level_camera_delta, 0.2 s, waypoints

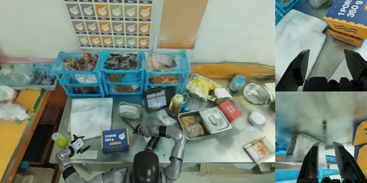R -6 1071 431, -42 79 46, -72 3 -70, 25. L -310 1006 317, 50 61 61, 59 28 -76, 59. Camera 1131, 1 82 57, 100 -1 0

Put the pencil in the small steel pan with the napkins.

R490523514503498503499 L500500500500500500501
